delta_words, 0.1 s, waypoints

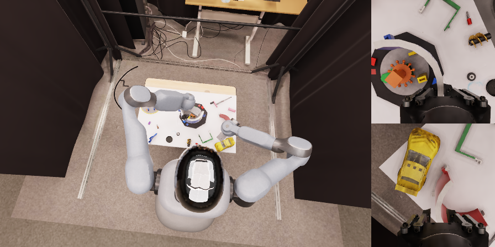R 333 1288 376, 24 94 24, -71 0 70, 30. L 21 1273 456, -1 100 0, -53 0 -85, 12. Camera 1400, 1 95 31, 100 -1 0

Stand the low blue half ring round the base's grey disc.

R right 0 tipaway 0 close 1 L right 24 down 26 near 11 ccw 11 close 12
